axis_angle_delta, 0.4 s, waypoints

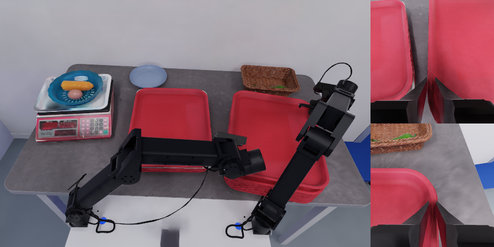R 433 -573 135, 61 -12 -79, -18 -98 1, 12. L 196 -191 139, 72 -14 -68, -18 -98 1, 12. Camera -273 -23 840, 65 -1 -76, 3 -100 4

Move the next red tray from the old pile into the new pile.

right position: 0.4 -0.5 -2.6; rotation: 0.07 -0.77 0.64 1.9; gripper: 0.0
left position: 0.1 -0.8 -3.1; rotation: 0.37 -0.87 0.32 2.3; gripper: 0.0
